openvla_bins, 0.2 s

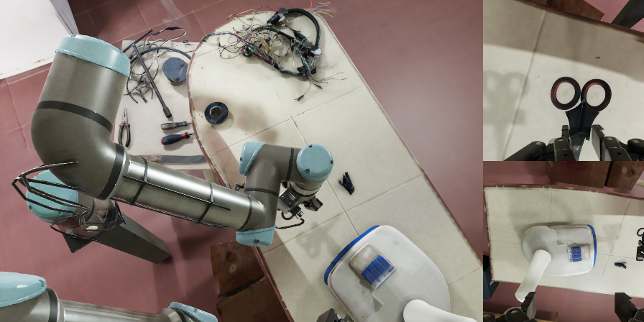R 195 298 654, 42 4 91, -55 -78 29, 87. L 152 100 1115, 0 32 95, -70 -67 22, 29. Camera 1149, 0 -32 -95

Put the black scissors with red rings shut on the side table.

128 128 128 128 128 128 255 121 117 129 128 128 127 0
